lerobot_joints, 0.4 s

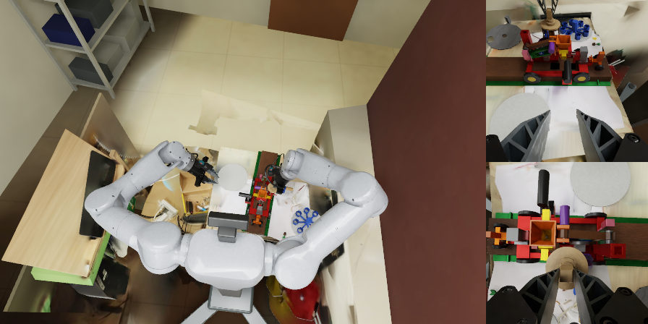R joints 36 -49 -61 -106 65 24 35, 381 -158 174, 3 25 -97, 100 -9 0, 13. L joints 33 -27 -20 -98 -35 14 -64, 369 109 191, -6 -71 -70, -100 9 0, 28. Camera -155 -47 1355, 48 3 -88, 10 -99 2
{"right_j1.pos": 36.2, "right_j2.pos": -48.8, "right_j3.pos": -61.2, "right_j4.pos": -106.1, "right_j5.pos": 65.4, "right_j6.pos": 23.6, "right_j7.pos": 35.3, "right_grip.pos": 15, "left_j1.pos": 33.0, "left_j2.pos": -27.4, "left_j3.pos": -20.2, "left_j4.pos": -98.4, "left_j5.pos": -34.6, "left_j6.pos": 14.2, "left_j7.pos": -63.5, "left_grip.pos": 34}

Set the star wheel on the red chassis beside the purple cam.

{"right_j1.pos": 35.3, "right_j2.pos": -48.9, "right_j3.pos": -61.3, "right_j4.pos": -105.8, "right_j5.pos": 65.3, "right_j6.pos": 23.3, "right_j7.pos": 34.7, "right_grip.pos": 0, "left_j1.pos": 33.0, "left_j2.pos": -27.4, "left_j3.pos": -20.2, "left_j4.pos": -98.4, "left_j5.pos": -34.6, "left_j6.pos": 14.2, "left_j7.pos": -63.5, "left_grip.pos": 34}
